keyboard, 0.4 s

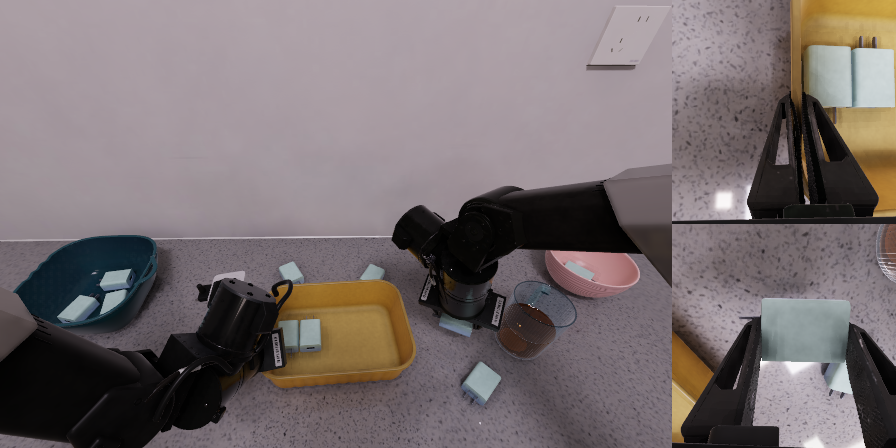R 194 415 273, 27 93 25, 86 -11 -49, 47. L -115 425 239, 7 73 68, 98 -16 8, 7. Camera 489, 0 64 77, 100 0 0

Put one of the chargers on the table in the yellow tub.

R> a23 r29 w1 k5 q15 j2 x45 L> x5
